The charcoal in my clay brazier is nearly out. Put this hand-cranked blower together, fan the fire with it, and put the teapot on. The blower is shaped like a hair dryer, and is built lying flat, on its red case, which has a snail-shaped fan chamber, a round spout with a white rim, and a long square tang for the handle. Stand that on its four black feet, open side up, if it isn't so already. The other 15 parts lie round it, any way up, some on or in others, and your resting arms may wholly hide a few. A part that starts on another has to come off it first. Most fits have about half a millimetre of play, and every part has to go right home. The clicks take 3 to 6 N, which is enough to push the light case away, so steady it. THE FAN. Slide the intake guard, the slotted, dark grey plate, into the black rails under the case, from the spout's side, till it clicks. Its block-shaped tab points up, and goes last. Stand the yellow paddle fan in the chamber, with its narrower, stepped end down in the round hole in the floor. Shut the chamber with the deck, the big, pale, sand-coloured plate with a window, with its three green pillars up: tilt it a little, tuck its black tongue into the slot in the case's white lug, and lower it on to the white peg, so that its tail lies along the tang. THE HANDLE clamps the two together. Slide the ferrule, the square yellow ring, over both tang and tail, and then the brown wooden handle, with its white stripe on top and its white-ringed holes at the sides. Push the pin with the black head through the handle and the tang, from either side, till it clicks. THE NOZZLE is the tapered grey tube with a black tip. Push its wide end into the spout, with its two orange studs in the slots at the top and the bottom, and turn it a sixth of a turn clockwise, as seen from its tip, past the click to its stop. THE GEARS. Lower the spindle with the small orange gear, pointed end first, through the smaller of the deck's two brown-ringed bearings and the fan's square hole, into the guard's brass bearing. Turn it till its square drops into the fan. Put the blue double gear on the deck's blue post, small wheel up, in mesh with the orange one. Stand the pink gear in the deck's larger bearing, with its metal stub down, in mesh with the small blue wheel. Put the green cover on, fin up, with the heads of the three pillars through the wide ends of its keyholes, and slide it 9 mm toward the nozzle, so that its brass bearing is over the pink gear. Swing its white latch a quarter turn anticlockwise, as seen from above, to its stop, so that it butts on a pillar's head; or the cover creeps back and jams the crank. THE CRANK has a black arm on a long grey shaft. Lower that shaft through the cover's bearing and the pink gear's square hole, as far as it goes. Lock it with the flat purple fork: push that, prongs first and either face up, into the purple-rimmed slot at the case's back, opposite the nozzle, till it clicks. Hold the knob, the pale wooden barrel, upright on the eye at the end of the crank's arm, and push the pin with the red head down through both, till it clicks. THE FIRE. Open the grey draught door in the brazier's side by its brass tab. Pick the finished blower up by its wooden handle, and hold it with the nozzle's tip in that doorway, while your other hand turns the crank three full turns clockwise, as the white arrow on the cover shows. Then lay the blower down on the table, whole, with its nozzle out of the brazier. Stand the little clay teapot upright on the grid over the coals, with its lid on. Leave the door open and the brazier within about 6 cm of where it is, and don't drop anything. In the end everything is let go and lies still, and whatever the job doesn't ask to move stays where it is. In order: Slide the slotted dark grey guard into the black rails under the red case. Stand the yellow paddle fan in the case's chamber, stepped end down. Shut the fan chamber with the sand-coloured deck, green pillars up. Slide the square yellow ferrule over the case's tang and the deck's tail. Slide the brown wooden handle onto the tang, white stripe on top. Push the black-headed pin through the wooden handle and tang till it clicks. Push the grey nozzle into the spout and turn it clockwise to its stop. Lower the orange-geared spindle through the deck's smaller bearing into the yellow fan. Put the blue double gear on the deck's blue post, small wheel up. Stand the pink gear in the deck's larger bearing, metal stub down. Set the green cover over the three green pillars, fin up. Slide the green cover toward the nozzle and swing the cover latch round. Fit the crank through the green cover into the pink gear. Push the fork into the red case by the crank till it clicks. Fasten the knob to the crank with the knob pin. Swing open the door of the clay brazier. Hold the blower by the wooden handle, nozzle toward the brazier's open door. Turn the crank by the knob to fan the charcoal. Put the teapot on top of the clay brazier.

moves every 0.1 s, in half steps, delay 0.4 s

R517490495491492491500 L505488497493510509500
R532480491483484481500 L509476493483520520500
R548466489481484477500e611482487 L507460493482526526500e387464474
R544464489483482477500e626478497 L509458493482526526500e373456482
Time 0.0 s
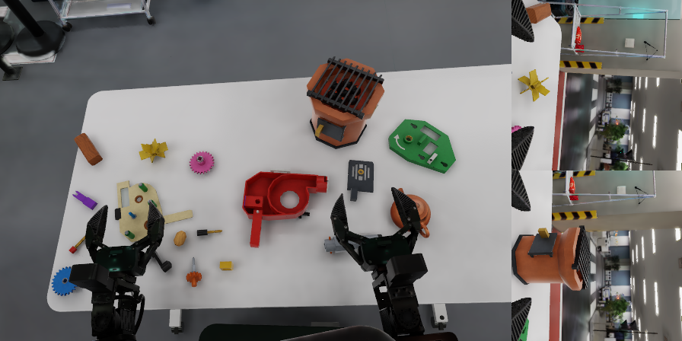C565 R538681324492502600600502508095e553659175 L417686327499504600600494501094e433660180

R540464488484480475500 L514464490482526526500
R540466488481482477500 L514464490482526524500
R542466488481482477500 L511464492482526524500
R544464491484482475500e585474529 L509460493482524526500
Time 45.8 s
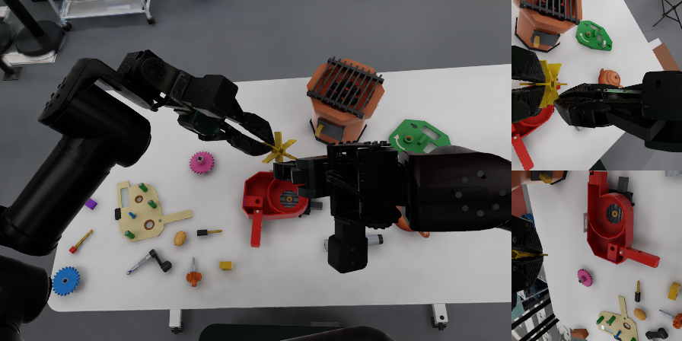C565 R497662324456576548410463477002e603610259 L494655331564576491455528415003e403627270

hold
hold
hold
L500500500500500500514
L500500500500500500508
L500500500500500500506
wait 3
L492492501
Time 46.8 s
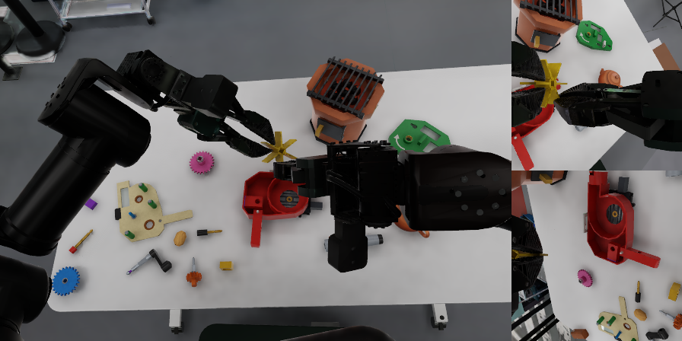C565 R497662324457576548410463477002e603610259 L494655331564576491455528415010e402627270

L486482502
L473468506
L467458507
L460452510
L458450510
L472468508e482474501
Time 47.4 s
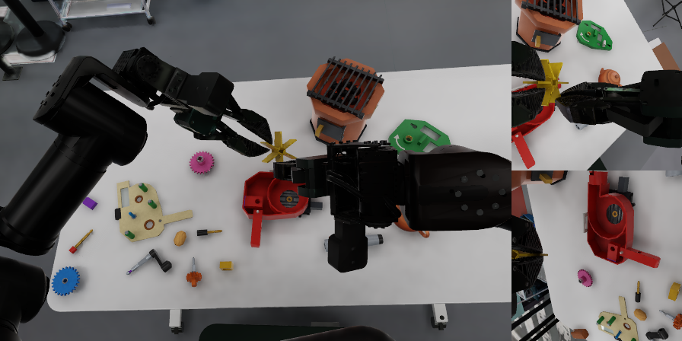C565 R497662324457576548410463477002e603610259 L492653331564576490455527415010e401625269

L489488504e488482500
hold
hold
hold
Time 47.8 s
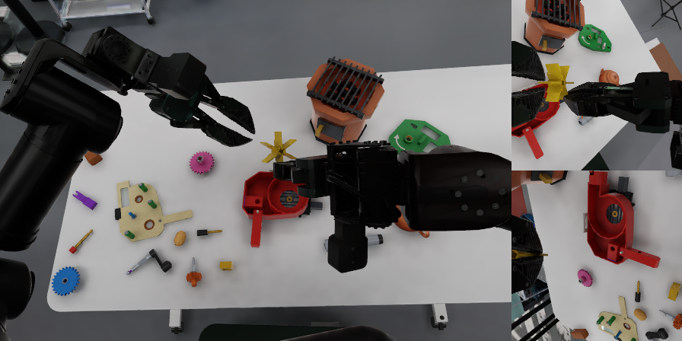C565 R497662324457576548410463477003e603610259 L485644332565576491455528415010e398622269

hold
R507498491496506499498 L480490513498492500500
R515498482490510496498 L462482524494484497500
R508518487483518493498 L451488543493472495500
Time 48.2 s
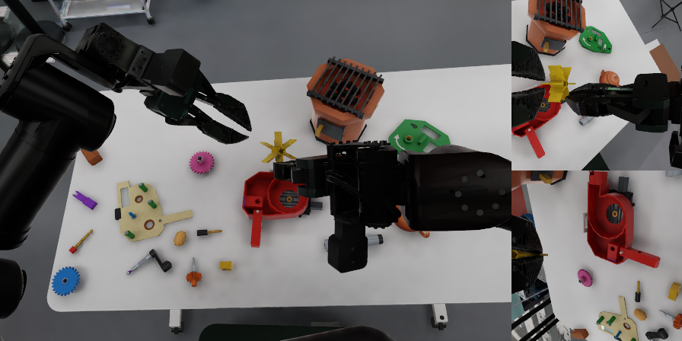C565 R497662324457576548410463477003e603610259 L485644332564576491455528415010e397620269

R502536500479524493498 L449502553493464495500
R492548499475526492498 L449512553491464495500
R496552499475526490498 L450514551491464495500
R492550499475526492498 L469508532494478497500
R494552499475526492498 L489502508496494499500
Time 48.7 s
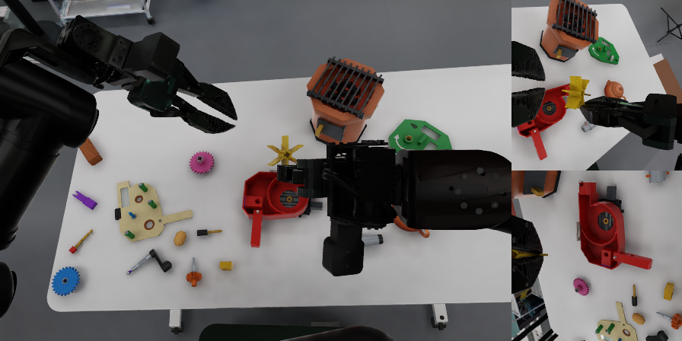C565 R499665322465583544407465492003e601611261 L477642339567574499471525407010e394619268

R496552499475526490498
R496550499473528490498
R494550501473528492498
R494550501475526492498
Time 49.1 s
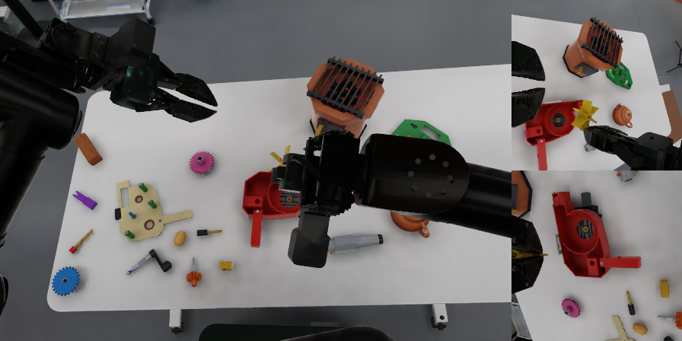C565 R498673322477590536405471513003e593615266 L470644346568573507487521403010e392619266

R498552500475526490498
R496552499475528490498
R498548500477526490498
R498542498479522493498
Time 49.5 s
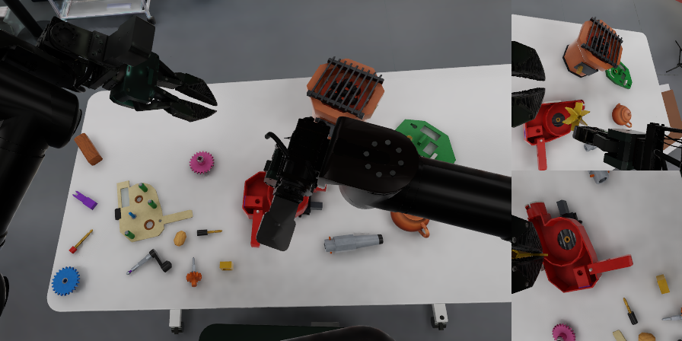C565 R497684322490597520409482538003e581619271 L470644346568573506487521403010e393619266

R500532498483518493498
R502526500490510496498
R500522500e493492505
R502522498e497490506
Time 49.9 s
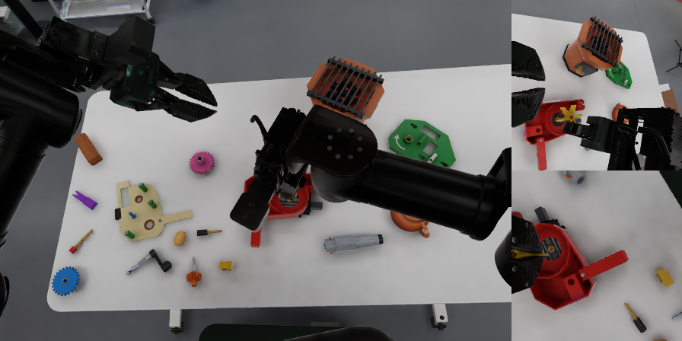C565 R496693322498600505416495555003e572622273 L470644346568573506487521403010e393619266

R506518501
R504516501498502498498
R502518500
R500514498
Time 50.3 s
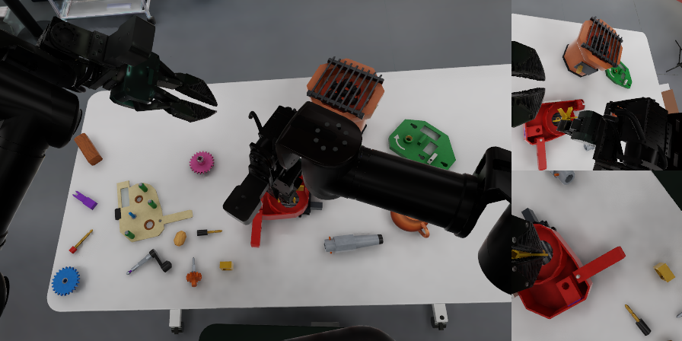C565 R496697322499600501419499558003e568622274 L470644346568573506487521403010e393619266

R501510496
R500504498
hold
hold
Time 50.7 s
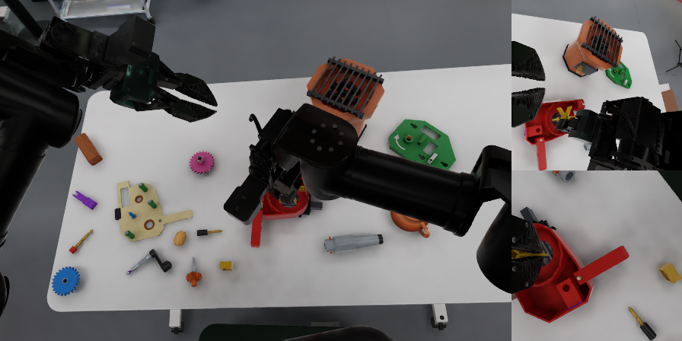C565 R496699323500600501419500559003e568622274 L470644346568573506487521403010e393619266

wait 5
R500500498502500500498
R501500496506500499498
R501508496
R500514498
R502510500
R502510500
